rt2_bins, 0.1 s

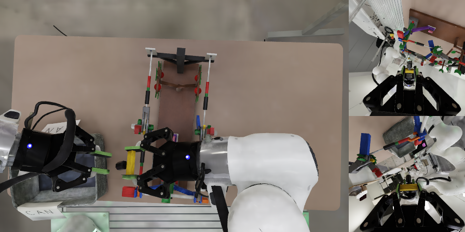R 367 101 347, -8 93 -36, -93 6 36, 56. L 367 155 345, -26 -79 -56, 93 -5 -37, 31. Camera 455 -8 852, 2 2 -100, -1 -100 -2

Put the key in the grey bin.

0 128 128 128 128 128 128 207 127 126 126 127 128 129 166
